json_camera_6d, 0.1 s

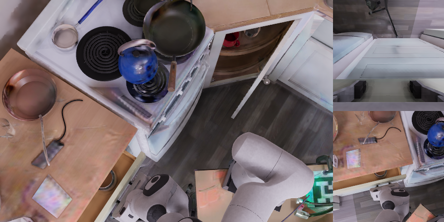R -164 327 1650, -46 -7 88, -55 81 -22, 76. Camera 1569, 0 -25 -97
{"arm": {"position": [-0.164, 0.327, 1.650], "rotation": [0.699, 0.583, 0.415, -0.546, 0.809, -0.217], "gripper": 0.076}}

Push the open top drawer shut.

{"arm": {"position": [-0.201, 0.303, 1.657], "rotation": [0.703, 0.573, 0.422, -0.540, 0.816, -0.207], "gripper": 0.078}}
